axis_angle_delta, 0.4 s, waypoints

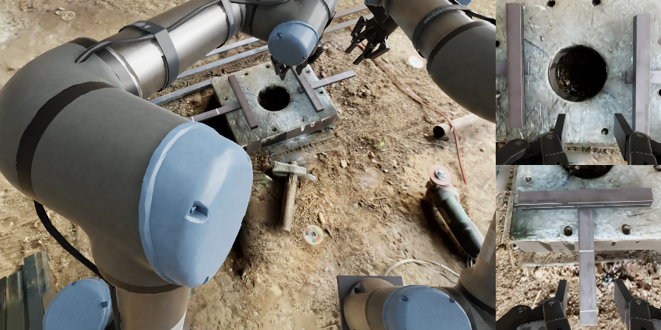R 727 -313 167, -19 46 -87, 92 38 -1, 46. L 594 -98 233, 15 7 -99, 39 -92 0, 46. Camera 56 11 831, 40 0 -92, 2 -100 1

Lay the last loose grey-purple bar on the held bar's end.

right position: 0.3 -0.7 1.1; rotation: -0.28 -0.95 -0.16 0.1
left position: 0.0 0.0 0.0; rotation: 0.87 -0.44 0.22 0.1; gripper: 4.6
